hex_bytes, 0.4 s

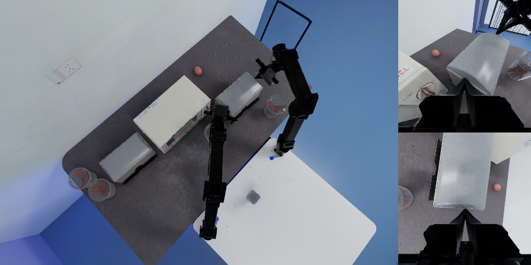R 312 1138 624, -52 85 2, -70 -44 56, 0. L 123 1142 448, 21 56 81, 97 0 -25, 0. Camera 1314, 0 96 26, 100 0 0

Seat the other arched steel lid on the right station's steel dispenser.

7E57C4866800800800FFF79480883D7FA803807FFF
